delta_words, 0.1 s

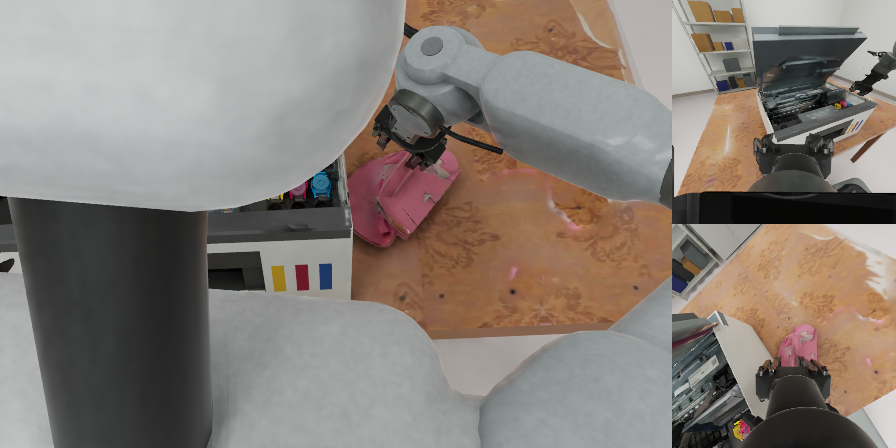R 81 914 672, -10 92 37, 81 29 -50, 37. L -395 795 455, 31 56 77, 93 -2 -36, 89. Camera 1028, 0 85 52, 100 0 0

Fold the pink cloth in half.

R left 3 up 3 away 4 tipaway 1 tipleft 2 close 7
